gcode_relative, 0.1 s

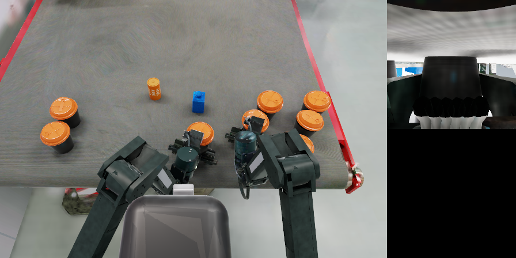R 520 -217 27, 89 -30 -35, 32 95 -1, 66. L 467 -26 26, 88 -30 -35, 33 95 1, 66. Camera -17 -1 842, 55 0 -84, 2 -100 2

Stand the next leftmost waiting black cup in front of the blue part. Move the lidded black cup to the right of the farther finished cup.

T1 G91 G1 X-0.7 Y3.9 Z6.5 A0.0 B0.5 C1.1 S55.9
T2 G91 G1 X0.3 Y3.3 Z6.0 A0.1 B0.2 C0.5 S55.2
